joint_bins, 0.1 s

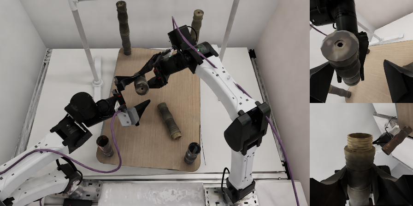R joints 30 113 117 -57 -50 76, 301 66 330, -9 86 -51, -49 -49 -73, 36. L joints -37 53 38 19 24 46, 254 50 348, 47 -88 7, -57 -36 -73, 85. Camera -141 -3 961, 50 1 -87, 5 -100 1

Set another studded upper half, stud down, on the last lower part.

128 128 128 128 128 128 0 128 128 128 128 128 128 243
